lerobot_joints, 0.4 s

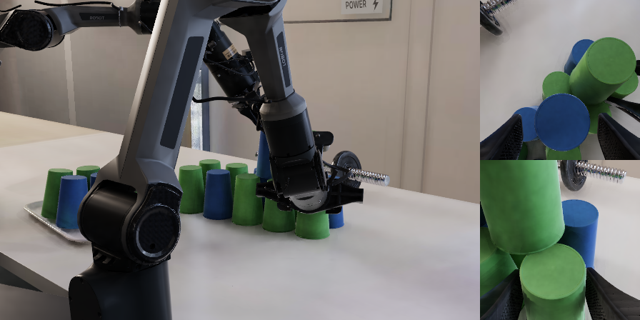R joints -2 116 -38 -40 -52 14, 429 -214 60, 78 45 -44, 50 -87 0, 49. L joints -45 130 -127 1 55 -5, 437 -105 173, 44 -35 -83, -63 -78 -1, 59. Camera -298 -728 321, 71 67 -21, 68 -73 0
{"right_j1.pos": -2.3, "right_j2.pos": 116.4, "right_j3.pos": -38.4, "right_j4.pos": -40.0, "right_j5.pos": -51.9, "right_j6.pos": 14.5, "right_grip.pos": 49, "left_j1.pos": -44.6, "left_j2.pos": 130.5, "left_j3.pos": -127.2, "left_j4.pos": 0.8, "left_j5.pos": 55.2, "left_j6.pos": -5.2, "left_grip.pos": 59}

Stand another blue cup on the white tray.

{"right_j1.pos": -2.3, "right_j2.pos": 116.4, "right_j3.pos": -38.4, "right_j4.pos": -40.0, "right_j5.pos": -51.9, "right_j6.pos": 14.5, "right_grip.pos": 45, "left_j1.pos": -44.8, "left_j2.pos": 133.2, "left_j3.pos": -128.8, "left_j4.pos": 1.0, "left_j5.pos": 53.7, "left_j6.pos": -5.6, "left_grip.pos": 55}
